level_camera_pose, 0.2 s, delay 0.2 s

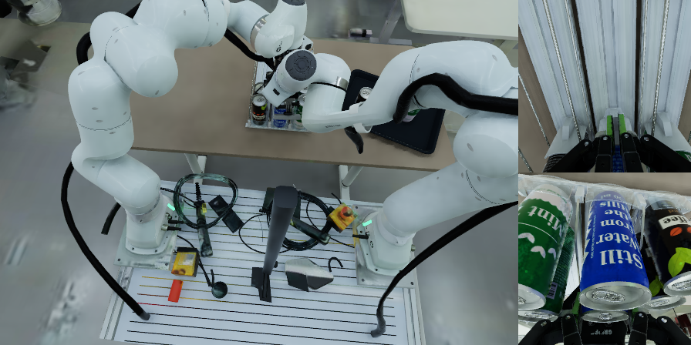R 88 781 701, -2 83 55, -100 0 -4, 54. L 93 856 746, -1 100 -6, 100 1 -10, 10. Camera 907, 1 90 43, 100 -1 0
R522695425498583555400500496054 L523714437499600494600501490010

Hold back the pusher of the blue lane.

R521695426498583556400500496013 L523714433499600493600500491000
